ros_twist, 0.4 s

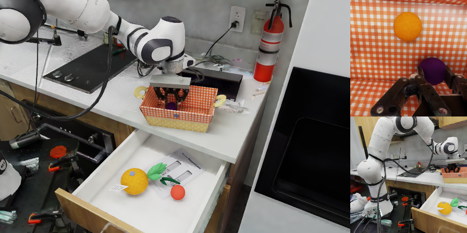R 599 275 223, 0 1 -100, -98 21 0, 38. Camera 555 -570 836, 5 78 -62, 100 -7 0

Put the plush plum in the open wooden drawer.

twist: {linear: {x: -0.003, y: -0.027, z: 0.209}, angular: {x: 0.00, y: 0.00, z: 0.00}}
gripper: {position: 0.000}
